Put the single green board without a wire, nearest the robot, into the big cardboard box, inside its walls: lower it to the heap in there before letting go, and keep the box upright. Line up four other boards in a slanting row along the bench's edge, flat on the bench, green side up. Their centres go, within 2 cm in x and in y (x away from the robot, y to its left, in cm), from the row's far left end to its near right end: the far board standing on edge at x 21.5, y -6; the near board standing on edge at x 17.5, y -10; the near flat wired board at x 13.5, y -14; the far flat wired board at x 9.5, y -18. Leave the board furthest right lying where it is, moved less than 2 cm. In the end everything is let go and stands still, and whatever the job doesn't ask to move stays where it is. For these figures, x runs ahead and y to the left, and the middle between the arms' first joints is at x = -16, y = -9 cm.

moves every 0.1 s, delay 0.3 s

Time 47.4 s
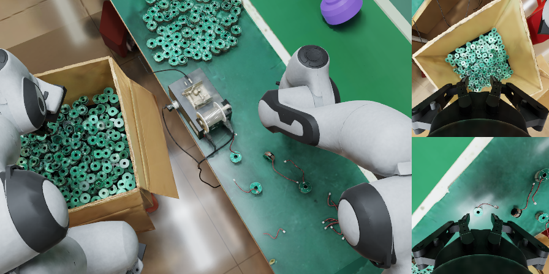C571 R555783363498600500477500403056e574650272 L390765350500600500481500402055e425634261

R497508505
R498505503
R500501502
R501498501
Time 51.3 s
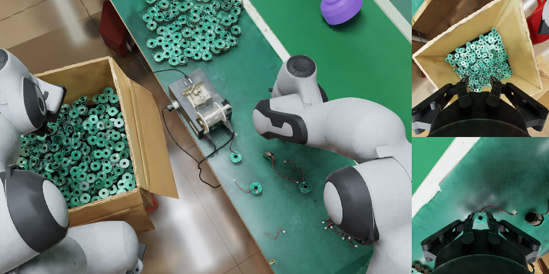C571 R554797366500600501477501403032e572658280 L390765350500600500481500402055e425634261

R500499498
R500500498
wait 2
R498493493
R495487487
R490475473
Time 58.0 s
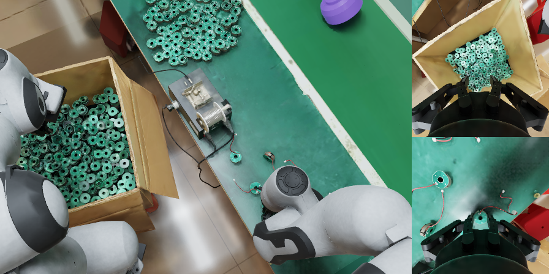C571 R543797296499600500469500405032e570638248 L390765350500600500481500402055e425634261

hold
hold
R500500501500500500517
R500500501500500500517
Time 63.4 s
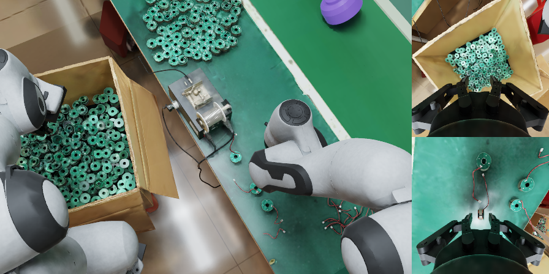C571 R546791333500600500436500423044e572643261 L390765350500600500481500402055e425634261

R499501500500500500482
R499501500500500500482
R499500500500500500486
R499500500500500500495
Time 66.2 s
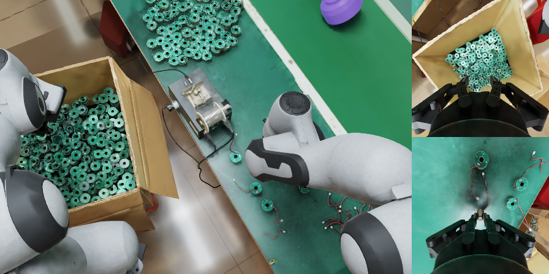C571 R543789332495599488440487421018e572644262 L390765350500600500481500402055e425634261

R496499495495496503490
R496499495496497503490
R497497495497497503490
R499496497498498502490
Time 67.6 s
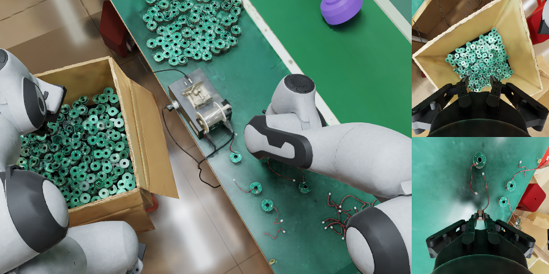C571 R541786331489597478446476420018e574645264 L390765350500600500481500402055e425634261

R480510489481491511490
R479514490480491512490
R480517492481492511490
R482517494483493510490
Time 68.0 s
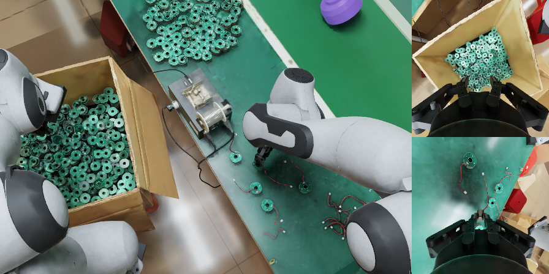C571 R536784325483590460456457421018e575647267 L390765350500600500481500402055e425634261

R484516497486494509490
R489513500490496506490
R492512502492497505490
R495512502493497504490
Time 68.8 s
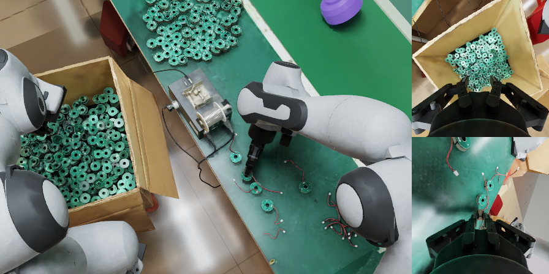C571 R528789320477573436474432432018e576658281 L390765350500600500481500402055e425634261

R501514503495498502490
R502511503497499501490
R502509503
R502506502
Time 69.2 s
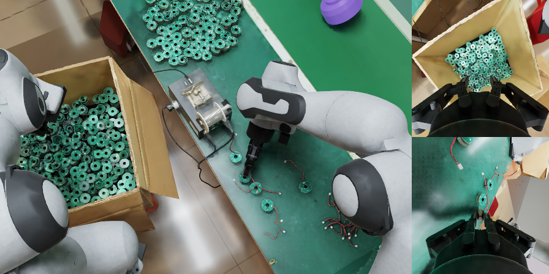C571 R527791319476568431478427436018e576662285 L390765350500600500481500402055e425634261

R502505502
R502505501
R502505501
R503505500
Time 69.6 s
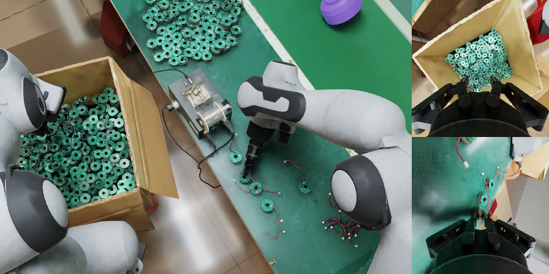C571 R527792320475567430479426436018e577664286 L390765350500600500481500402055e425634261

R503504500
R503502500
R502501501
hold
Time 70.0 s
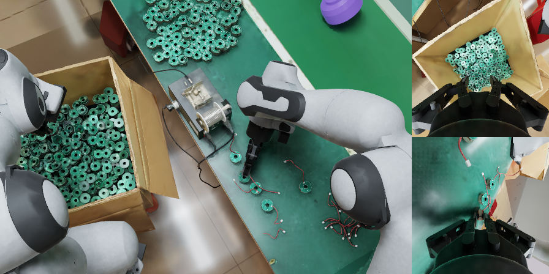C571 R527793320475567430479426437018e577665287 L390765350500600500481500402055e425634261

hold
hold
hold
hold
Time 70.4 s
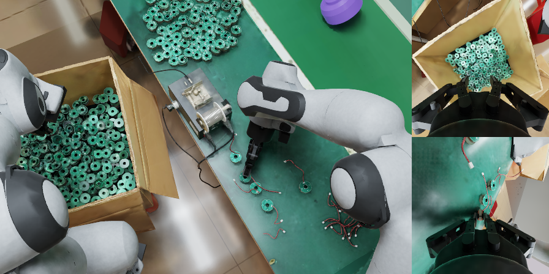C571 R528793320476567430479426436018e577665287 L390765350500600500481500402055e425634261

R499499499500500499514
R499499499500500500509
R499499499500500500509
hold
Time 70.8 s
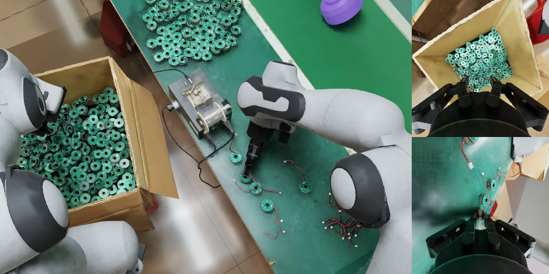C571 R528793320476567430479426436018e577665287 L390765350500600500481500402055e425634261

hold
hold
R502493507
R505487514
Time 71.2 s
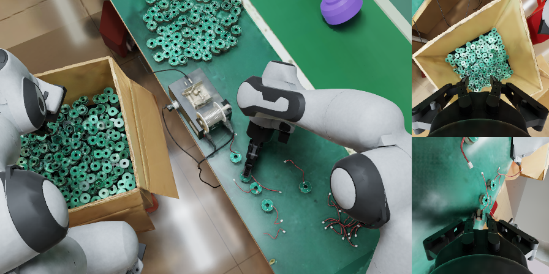C571 R528793320476567430479426436027e577665287 L390765350500600500481500402055e425634261

R508476525507500497500
R511469533515500495500
R511459531521500492523
R510452527526500491523
R507450510528500490519
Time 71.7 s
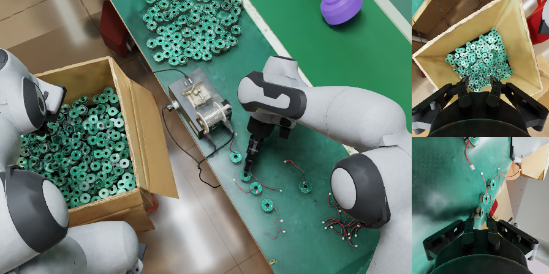C571 R529789326477570432478428434027e577663285 L390765350500600500481500402055e425634261

R505450492529500489511
R504449480521500492500
R504447476514500494500
R506463481509500497500
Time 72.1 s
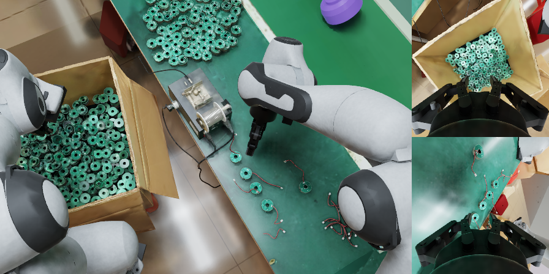C571 R530775335483585451473448419050e576653274 L390765350500600500481500402055e425634261

R507479488506501499500
R506494491503501500500
R504502493
R503503495
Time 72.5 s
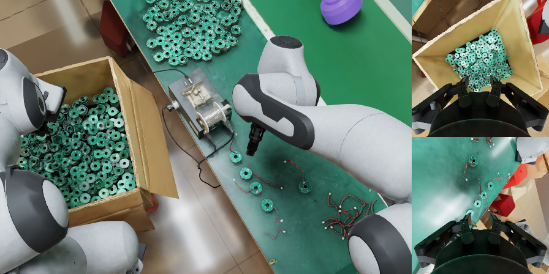C571 R530762331488591460472458414050e574643261 L390765350500600500481500402055e425634261

R502502497
R502501499
hold
hold
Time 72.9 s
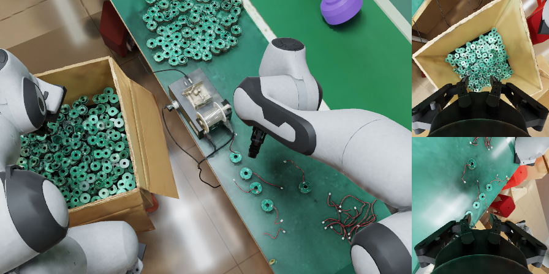C571 R530762329488591460471458414050e574642259 L390765350500600500481500402055e425634261

R499498499
R499498499
hold
hold
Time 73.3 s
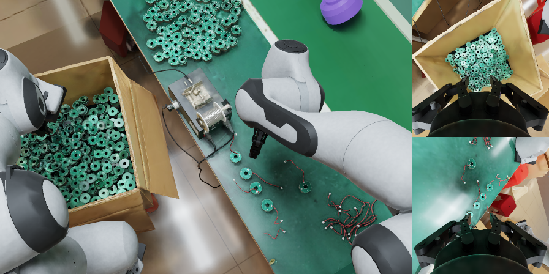C571 R531762329487591461470459414050e574641258 L390765350500600500481500402055e425634261

hold
hold
hold
hold
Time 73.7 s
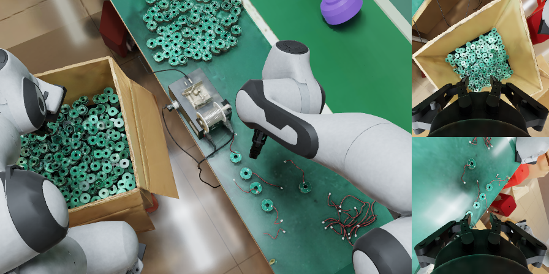C571 R531762329487591462471459413050e574641257 L390765350500600500481500402055e425634261

hold
hold
hold
hold
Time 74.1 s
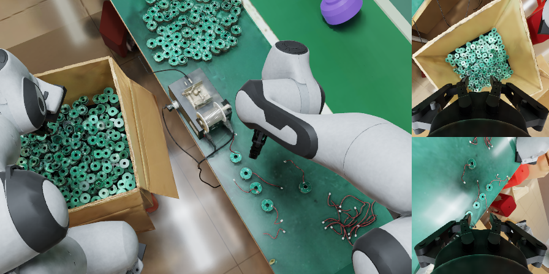C571 R531762329487591462471459413050e574641257 L390765350500600500481500402055e425634261

hold
hold
hold
hold
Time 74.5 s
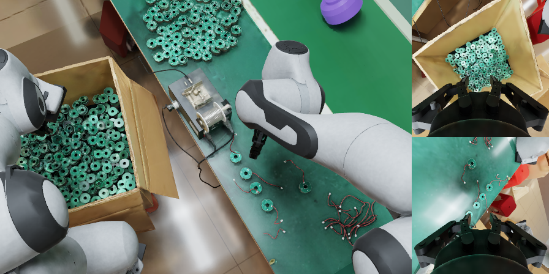C571 R531762329487591462471459413050e574641257 L390765350500600500481500402055e425634261

hold
hold
hold
hold
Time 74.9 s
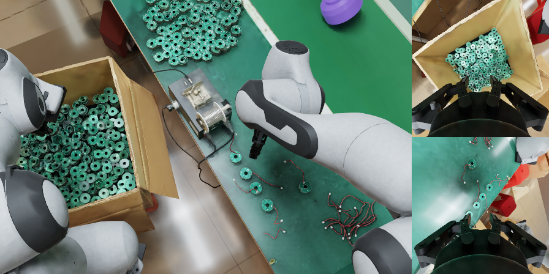C571 R531762329487591462471459413050e574641257 L390765350500600500481500402055e425634261

done
